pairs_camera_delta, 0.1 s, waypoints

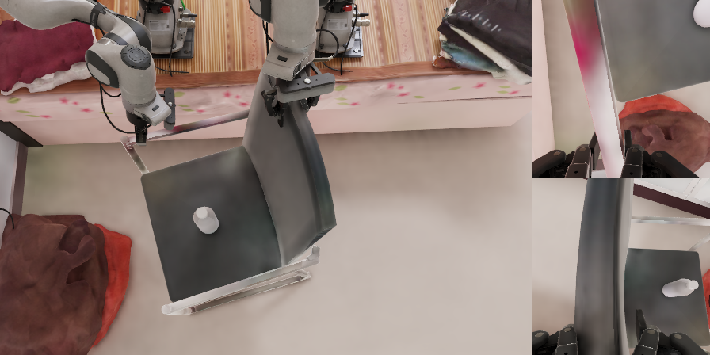R 59 -138 1111, 1 66 75, -95 24 -20, 51. L -368 -116 1392, -18 48 86, 12 88 -46, 29. Camera 1459, -1 -26 -96

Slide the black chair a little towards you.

R: position x=+31 y=+15 z=-16 rotation rx=-1.4 ry=+1.8 rz=+2.9 grip=-39 | L: position x=+47 y=-18 z=-12 rotation rx=+0.1 ry=+3.7 rz=+1.2 grip=-29
